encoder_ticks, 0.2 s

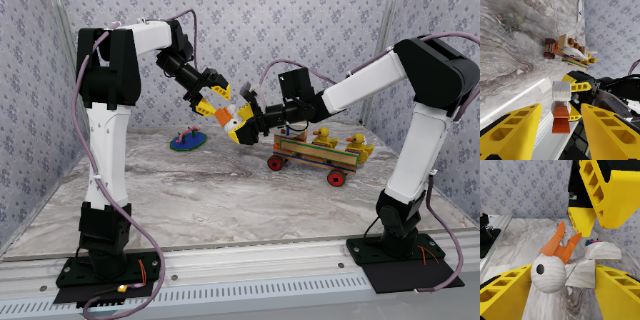R joints 35 87 49 16 -37 -20, 292 25 194, 26 92 -31, 97 -23 11, 76. L joints -18 112 112 -80 48 -7, 343 65 237, -11 -74 -66, -22 -63 75, 55. Camera -441 78 510, 86 -8 -50, -9 -100 0
2446,3041,2603,2232,1630,1815,76,1841,3326,3328,1139,2596,1970,55

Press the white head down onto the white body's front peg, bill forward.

2446,3041,2603,2232,1630,1815,35,1828,3322,3302,1178,2593,1948,54
